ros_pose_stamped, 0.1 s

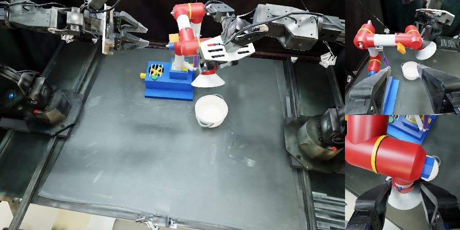R 54 -80 281, 23 40 -89, 52 -82 -24, 41. L 84 104 345, 26 -92 -30, -96 -28 2, 48. Camera -426 -59 777, 53 9 -84, 15 -99 -2
right_pose: {position: {x: 0.0543, y: -0.0804, z: 0.2808}, orientation: {x: -0.940, y: -0.244, z: -0.167, w: 0.169}}
right_gripper: {position: 0.0412}
left_pose: {position: {x: 0.0843, y: 0.1043, z: 0.3454}, orientation: {x: 0.647, y: -0.479, z: 0.469, w: 0.364}}
left_gripper: {position: 0.0477}

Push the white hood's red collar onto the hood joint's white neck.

right_pose: {position: {x: 0.0563, y: -0.0812, z: 0.2806}, orientation: {x: -0.946, y: -0.229, z: -0.170, w: 0.152}}
right_gripper: {position: 0.0000}
left_pose: {position: {x: 0.0844, y: 0.1044, z: 0.3457}, orientation: {x: 0.647, y: -0.479, z: 0.469, w: 0.364}}
